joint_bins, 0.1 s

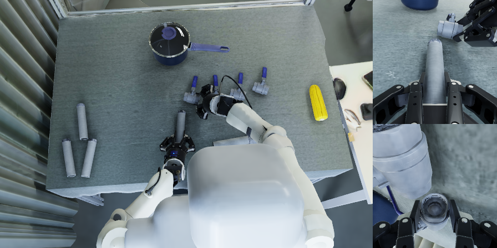R joints -53 0 80 -32 -113 18 -13, 540 -15 26, 49 39 -77, -87 29 -41, 43. L joints -5 8 -48 -83 -57 36 -10, 400 66 19, 85 -16 -50, -12 -99 12, 33. Camera -6 54 1277, 33 -1 -94, -7 -100 -1

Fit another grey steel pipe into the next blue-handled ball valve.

128 128 128 128 128 128 128 0 127 129 128 126 128 129 127 0
